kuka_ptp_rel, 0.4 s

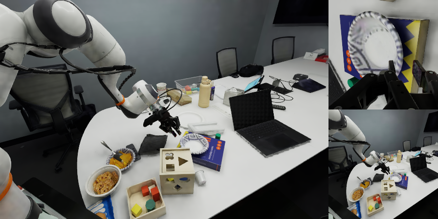R joints 10 45 -20 -106 -47 143 34, 606 -195 113, -1 -63 -78, 0 78 -63, 32. Camera 23 -415 646, 77 38 -51, 42 -91 -5

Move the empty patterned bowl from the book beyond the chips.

PTP_REL {A1 -0.83, A2 1.61, A3 -0.11, A4 0.88, A5 -0.44, A6 1.11, A7 0.30}
GRIP(31.7)
